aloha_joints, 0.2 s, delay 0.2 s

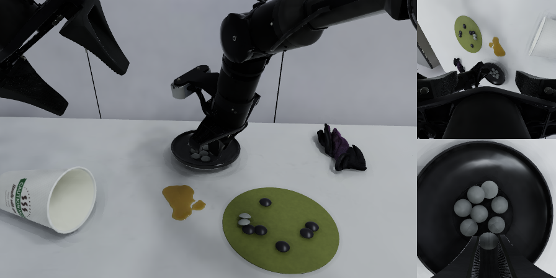R joints 29 140 -115 -4 46 -21, 494 -31 32, 32 17 -93, 76 -63 14, 15. L joints -11 96 -67 -43 53 22, 351 124 203, 20 -59 -78, 21 81 -55, 100. Camera 10 -10 337, 86 -1 -52, 0 -100 1
[-0.193, 1.668, -1.177, -0.757, 0.930, 0.376, 1.00, 0.506, 2.448, -2.008, -0.075, 0.807, -0.358, 0.15]

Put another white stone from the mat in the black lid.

[-0.193, 1.668, -1.177, -0.757, 0.930, 0.376, 1.00, 0.506, 2.447, -2.009, -0.076, 0.807, -0.357, 0.28]
